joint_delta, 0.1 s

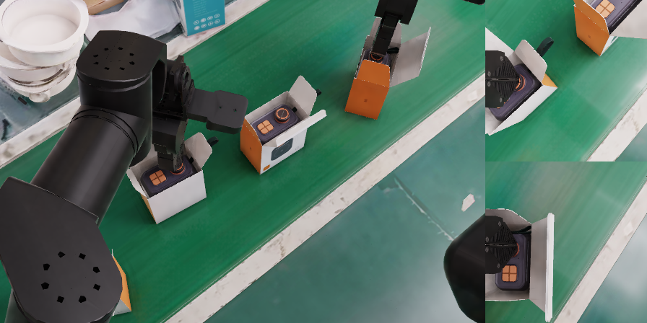R joints 50 -148 -24 -82 68 -58 -14, 473 -335 115, 3 -1 -100, -54 84 -3, 0. L joints 71 158 59 -79 17 -1 -66, 521 77 115, 9 -3 -100, -62 78 -8, 0. Camera 120 254 954, 35 -28 -89, -62 -78 0

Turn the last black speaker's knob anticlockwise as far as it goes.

R472504518414694586385500 L495487519423587747525500
